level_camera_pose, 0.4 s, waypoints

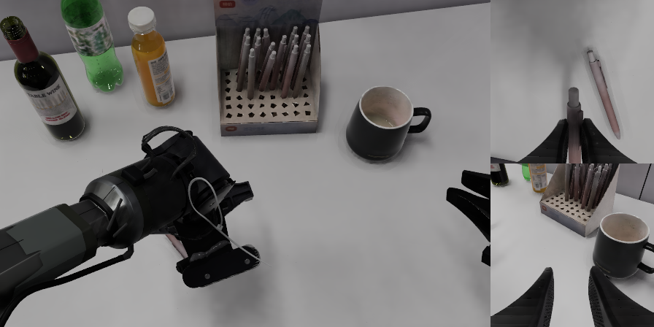R 264 528 268, -66 36 66, 70 1 71, 25. L -66 603 258, -8 97 22, -94 0 -35, 10. Camera 697, 0 87 50, 100 0 0
R566632317434536566570501571025 L483651315492597522406500465010

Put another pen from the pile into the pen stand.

R566632317434536566570500571025 L485648319510596526419523446000
